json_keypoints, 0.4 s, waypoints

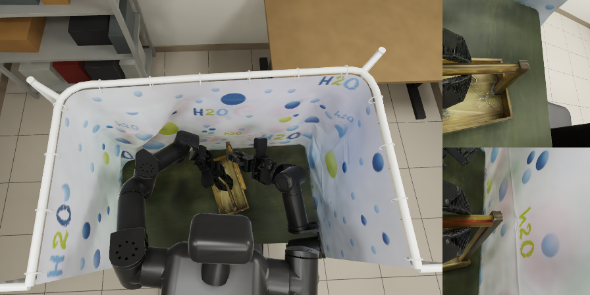R 472 -31 241, 48 57 -67, 32 -82 -47, 18. L 329 -31 140, -39 -55 -74, -32 84 -44, 16. Camera 71 -1 1506, 32 2 -95, 8 -100 1
{"right": {"points": [414.4, -98.9, 320.9, 465.6, -15.2, 249.3, 477.7, -46.1, 231.7]}, "left": {"points": [375.9, 34.7, 229.6, 323.3, -15.5, 132.3, 335.1, -46.0, 148.5]}}

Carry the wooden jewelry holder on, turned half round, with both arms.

{"right": {"points": [391.4, -120.9, 326.8, 409.9, -24.4, 251.0, 429.7, -75.0, 218.0]}, "left": {"points": [303.3, 2.1, 246.5, 288.1, -13.2, 124.2, 309.9, -69.9, 145.5]}}
